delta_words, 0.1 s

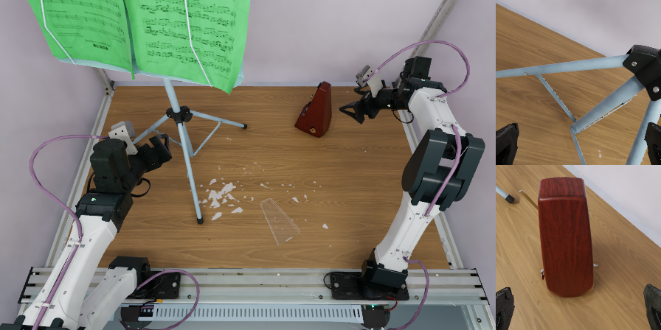R 317 668 621, -64 57 51, 60 -3 80, 89. L -255 629 429, 12 41 90, 89 -45 9, 89. Camera 847, 0 86 50, 100 0 0

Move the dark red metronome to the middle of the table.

R left 11 up 5 near 3 tipnear 2 ccw 5 tipleft 2
